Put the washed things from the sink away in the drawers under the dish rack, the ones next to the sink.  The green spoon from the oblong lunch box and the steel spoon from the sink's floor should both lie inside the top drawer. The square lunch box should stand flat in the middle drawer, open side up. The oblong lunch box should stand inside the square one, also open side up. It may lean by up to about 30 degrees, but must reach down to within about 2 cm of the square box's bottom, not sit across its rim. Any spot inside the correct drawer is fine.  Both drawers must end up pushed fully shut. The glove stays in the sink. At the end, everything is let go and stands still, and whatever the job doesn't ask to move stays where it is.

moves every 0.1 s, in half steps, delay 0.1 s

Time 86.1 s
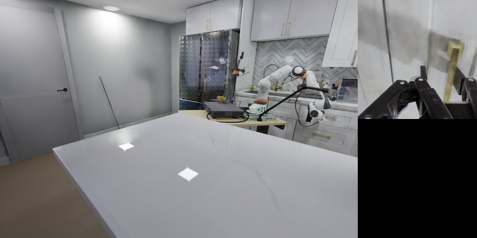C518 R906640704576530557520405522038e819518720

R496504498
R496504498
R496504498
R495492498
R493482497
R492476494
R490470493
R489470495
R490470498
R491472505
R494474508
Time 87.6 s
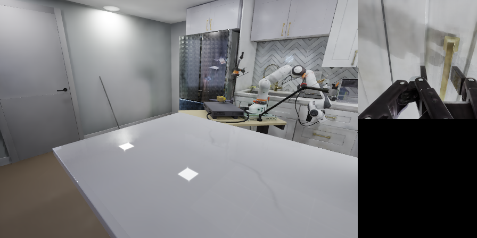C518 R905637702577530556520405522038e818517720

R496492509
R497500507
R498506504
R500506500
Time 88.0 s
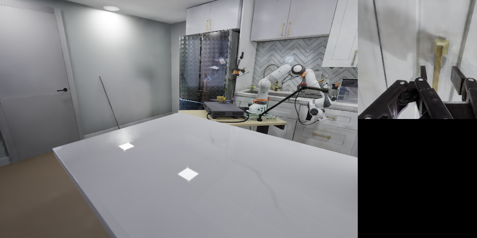C518 R905636703577530557520405523038e817515720

R501506498
R502504496
R502504496
R503504497
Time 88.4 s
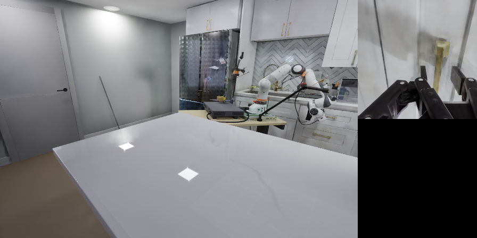C518 R904636703576530557521405523038e817514721

R503504499
R503504499
R503504499
R503504499
R503504499501498498462
R503504499501498498462
R503502499501498498464
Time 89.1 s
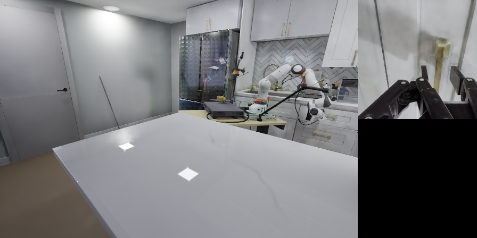C518 R904636703576531557521405523026e818515720

R503500499501500498473
R503498499501500498483
R501502498500500500491
R492502488501502498490
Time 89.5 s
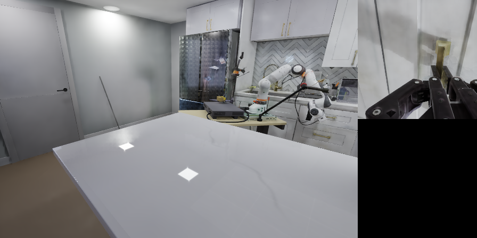C518 R905636703576530557521405523010e818515720

R483502479501506498490
R464502457499510497490
R444502435498516495490
R417502407497524492490
R396502382495530491490
R381502366493536490490
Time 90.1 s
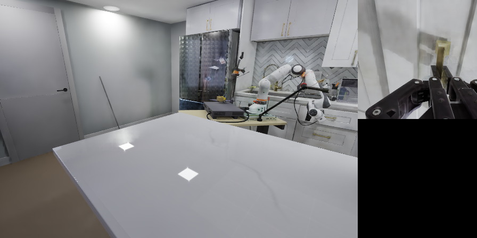C518 R899636697579528555519404521010e816515716

R376502362492540490490
R378502363491542491490
R383502367491540491490
R386502373490540493490
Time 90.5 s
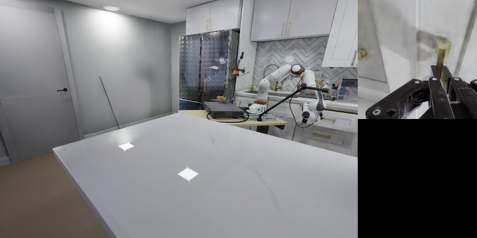C518 R885636681586524544517403519010e812515709

R391502378490540493490
R401502389492536494490
R410502399492534494490
R427502418492528494490
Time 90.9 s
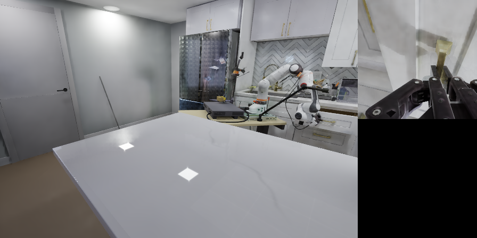C518 R869636664593522529518403518010e806514702

R442502434494524495490
R460502453494518495490
R473502468495514498490
R483504479495512498490
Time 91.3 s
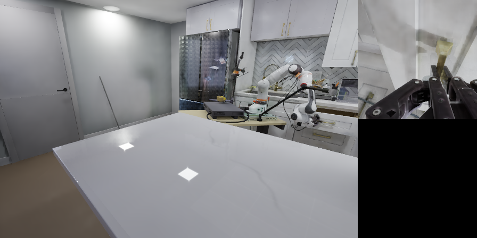C518 R862636657595521523517403518010e803515698

R489504486495510498490
R491504487495510498490
R491504487495510498490
R491504487495510498490
R491504487495510498490
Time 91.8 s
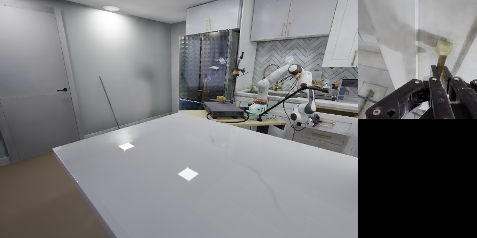C518 R862635656595521522517403518010e803515698

R491504487496508500490
R492504490496506500490
R493504490
R495504491
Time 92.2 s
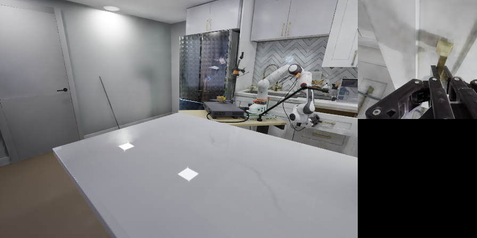C518 R861635656596520519516403518010e803515698

R495504491
R495504491
R494504493
R494504493
R495504491
R494504493
R494504493
R494504493
R494504493497502501530
R494504493497502501530
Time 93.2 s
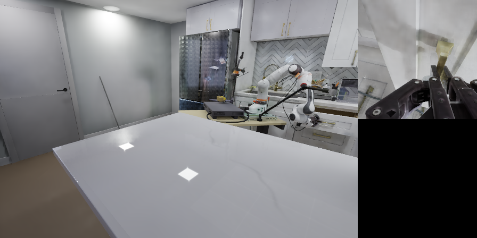C518 R861635656596519519516403518010e803515697

R494502489496508505530
R497496492495512506521
R501486489490520513513
R501476489486528520500
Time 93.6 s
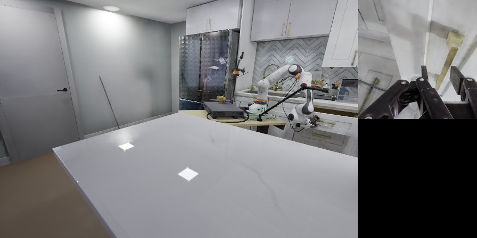C518 R859639651597524511521404520040e803514699

R500456491480530530500
R496438494475530539500
R493422497474522547500
R489412499475516550500
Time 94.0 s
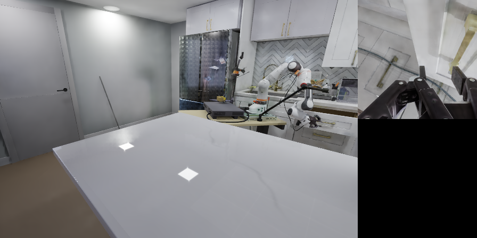C518 R857639645591540494540412526040e803507705

R492398507478510549500
R494390513478506547500
R508364530481496537500
R521338549484488530500
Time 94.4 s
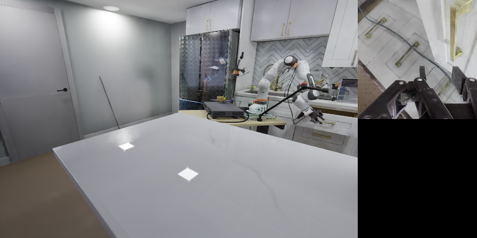C518 R854628642573565479568434533040e795491721

R537318574490478513500
R548308592496470500500
R545324622497458497500
R539346645499450497500
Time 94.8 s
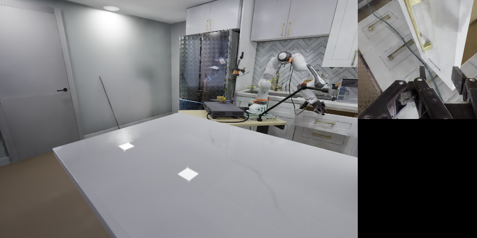C518 R861606651570570484568442546040e781479731

R533380669498442504500
R528404680498438508500
R521428690496434514500
R516444692493432516500
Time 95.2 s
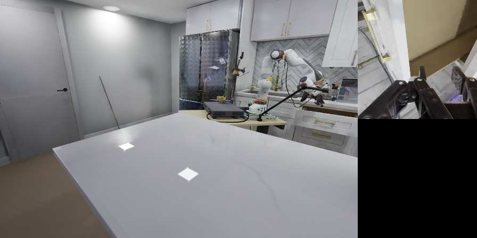C518 R866593673568573504554446565040e765473737

R508456695491432520500
R500462698490430522500
R492462701490430526500
R483462701491432529500
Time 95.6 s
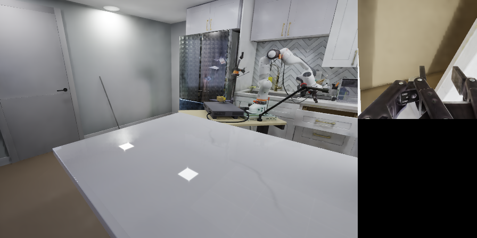C518 R867591699552582522533456584040e756471741

R472462701488434532500
R465464697487436534500
R458464694484438535500
R455466690481442537500
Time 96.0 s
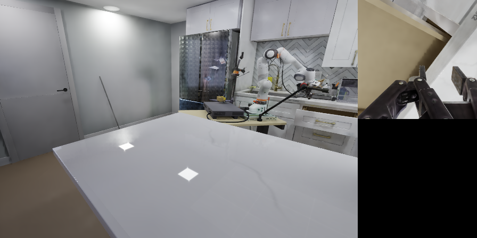C518 R864588729528591531509465593040e750471746

R453464685476444538500
R455462682474446539500
R456462678472448538500
R458462674467450538500
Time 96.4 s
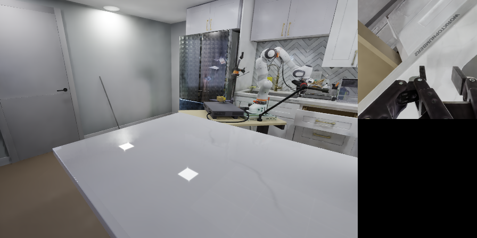C518 R857586758500597526485475596040e748471750

R460468671465450539500
R463474668463452538500
R468486666458450538500
R471496665457448537500
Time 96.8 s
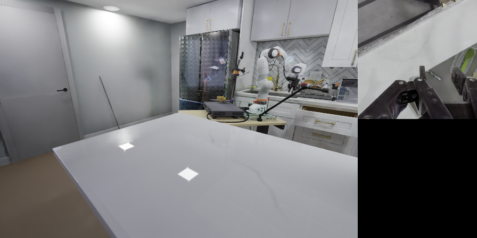C518 R848583785478597507463485592040e755472754

R475512660454448534500
R481522656454446529500
R486536645453446525500
R491544636454448523500
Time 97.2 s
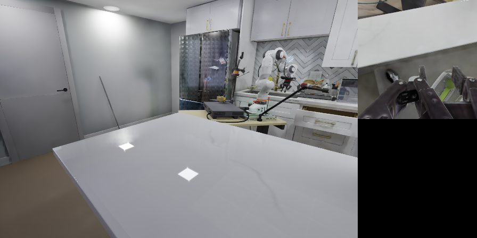C518 R840586809465591478438495579040e773476762

R494556625457448518500
R497566617456448515500
R498578611456446509500
R497588608455444506500
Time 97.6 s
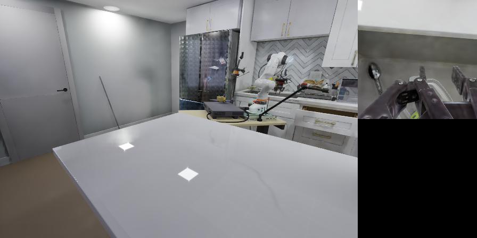C518 R835597826466580451418500557040e791488775

R497602602455442502500
R497610598457440498500
R501610584463444494500
R507602571468448494500
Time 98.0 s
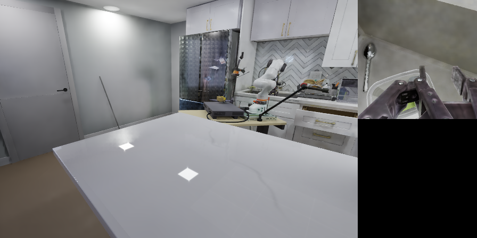C518 R831612838481569431405505531040e800504791

R513578552473458492500
R521556540478466490500
R525528527484478491500
R526506521489484491500
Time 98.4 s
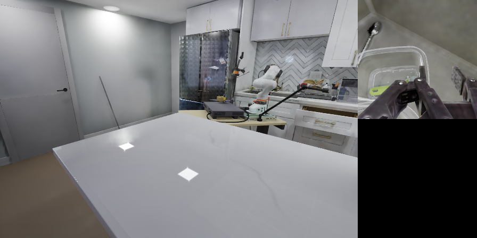C518 R828629845498560420400507507040e799520805

R527490512493492490500
R526480510495494491500
R525478507496496489500
R522478505496496489500
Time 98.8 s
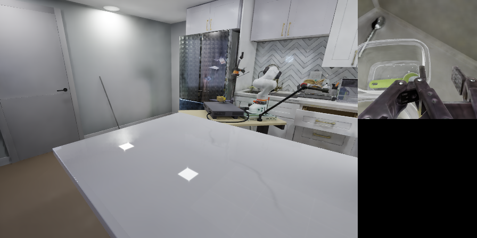C518 R829631847500560420400506505040e799524807

R520480505494496489500
R518480504494496489500
R515484505495496491500
R509490504496498494500
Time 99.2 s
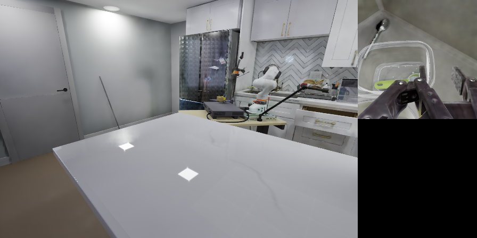C518 R831629847503558419400509504040e798524808

R504496502
hold
hold
hold
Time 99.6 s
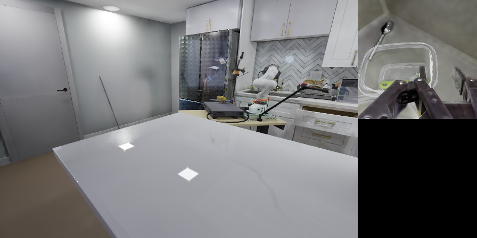C518 R831628847504557418401511503040e798524809

hold
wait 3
R498510479
R499520460
R497540439
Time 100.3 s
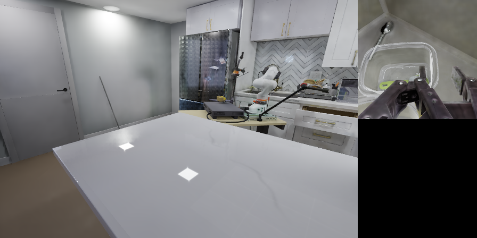C518 R831629846504557418401511503040e798524808

R498560427500502500500
R498566433
R496564446
R496554465
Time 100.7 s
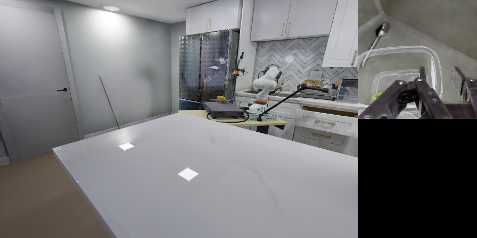C518 R832637837502555417401510505040e801525807

R495544478
R495534487
R495528491
R496520494
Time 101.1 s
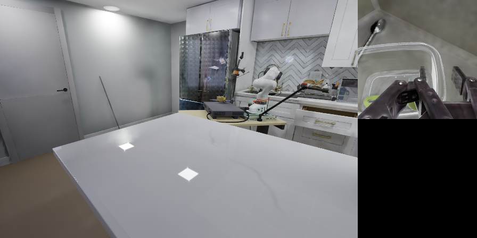C518 R832643835502555416401511504040e802526806

R498516495
R498512495
R498508495
R498508495
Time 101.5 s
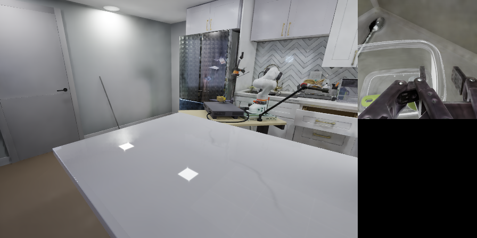C518 R831644835502555416401511504040e802527806

R498508495
R498504495
R498500495
R500496496
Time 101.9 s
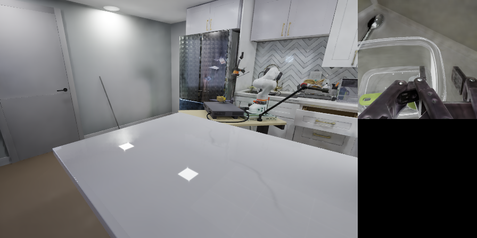C518 R831645835503556417401511504040e802527806

R501492498
R501492498
R500494500
hold
